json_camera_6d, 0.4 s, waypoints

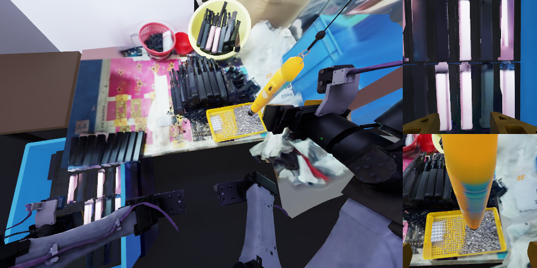R 208 -66 322, -15 -59 79, 99 -11 11, 93. L -471 299 500, -8 -1 100, 98 -18 8, 37. Camera 565, 8 -35 -93
{"right": {"position": [0.208, -0.066, 0.322], "rotation": [-0.023, -0.799, -0.600, 0.988, -0.110, 0.108], "gripper": 0.093}, "left": {"position": [-0.471, 0.299, 0.500], "rotation": [-0.177, -0.984, -0.027, 0.981, -0.179, 0.081], "gripper": 0.037}}

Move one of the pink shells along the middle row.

{"right": {"position": [0.208, -0.066, 0.322], "rotation": [-0.023, -0.799, -0.601, 0.988, -0.110, 0.108], "gripper": 0.093}, "left": {"position": [-0.450, 0.360, 0.561], "rotation": [-0.170, -0.983, -0.075, 0.982, -0.176, 0.073], "gripper": 0.036}}
